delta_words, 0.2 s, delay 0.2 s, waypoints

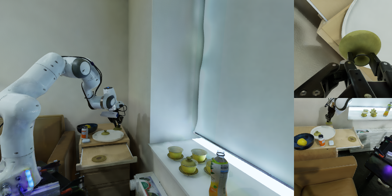R -248 409 1397, 12 94 33, -93 -1 36, 28. Camera 558, 0 13 99, 100 1 0

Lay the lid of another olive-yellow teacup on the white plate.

R left 30 down 31 away 66 ccw 3 close 28
